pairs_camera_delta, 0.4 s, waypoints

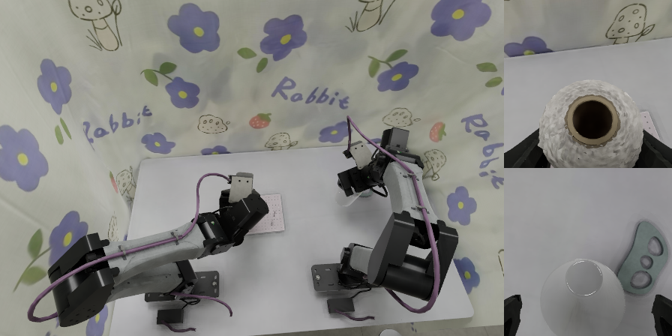R 305 32 873, -13 14 98, 92 -34 17, 89. L -24 68 831, 12 -45 88, 99 9 -8, 51. Camera 898, -1 -52 -86

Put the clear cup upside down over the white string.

R: position x=-3 y=-3 z=-7 rotation rx=-0.1 ry=-1.3 rz=-0.2 grip=+1 | L: position x=+2 y=+1 z=+5 rotation rx=+3.2 ry=-0.5 rz=-0.2 grip=-5
